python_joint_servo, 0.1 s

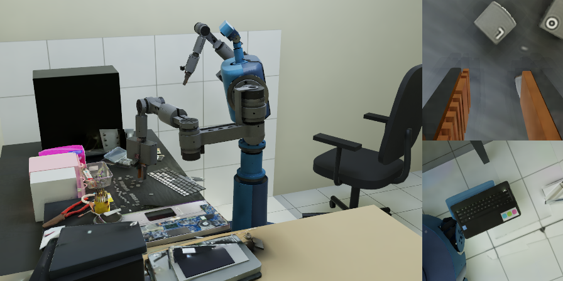R joints -123 8 115 -79 112 25, 324 -486 259, 36 7 -93, -6 -99 -9, 68. L joints -9 69 -78 -84 90 -110, 475 254 38, 4 5 -100, 79 -61 0, 20. Base. Camera 210 1979 819, -1 -94 -34, -100 1 0
right.servo_j([-2.139, 0.147, 2.010, -1.372, 1.960, 0.435])
right.gripper.move(0.068)
left.servo_j([-0.153, 1.201, -1.368, -1.475, 1.566, -1.915])
left.gripper.move(0.020)
base.move(0.000, 0.000, 0.000)

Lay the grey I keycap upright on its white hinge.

left.servo_j([-0.207, 1.197, -1.234, -1.555, 1.579, -1.807])
base.move(0.000, 0.000, -0.001)
